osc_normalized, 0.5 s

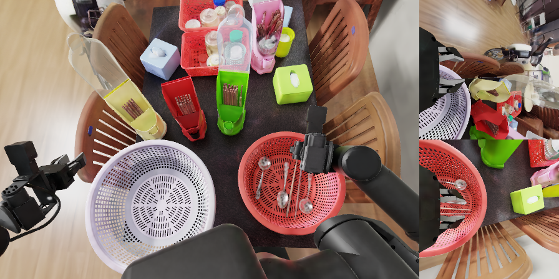R 260 -363 168, 23 -24 -94, -52 -85 9, 36. L 452 323 301, 68 -18 -71, -26 -97 0, 47. Camera 131 -68 937, 34 -2 -94, -32 -94 -10

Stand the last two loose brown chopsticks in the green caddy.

[-0.044, -0.048, -0.504, 0.160, 0.353, -0.058, 0.31, 0.000, 0.000, 0.000, 0.000, 0.000, 0.000, 0.13]
